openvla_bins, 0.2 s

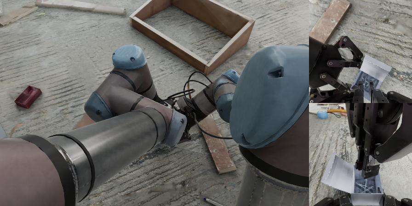R 27 114 855, -70 60 39, -31 -74 59, 47. L 7 84 808, 22 62 75, -70 64 -32, 13. Camera 759, 0 -62 -78

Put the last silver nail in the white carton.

128 128 128 128 128 128 136 128 128 128 128 128 128 36
